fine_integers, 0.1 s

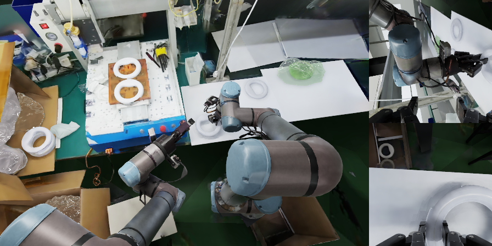R 401 -396 40, 1 1 -100, 34 94 1, 26. L 380 -193 279, 27 -94 -21, 14 26 -96, 60. Camera 93 -1 1033, 36 -22 -91, -51 -86 0
40106,-39591,4045,5339,30867,148,2605,37978,-19300,27851,-808,22316,-17433,5977

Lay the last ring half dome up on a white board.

40201,-39573,2465,5313,30711,-84,0,37971,-19287,27845,-808,22315,-17436,5977
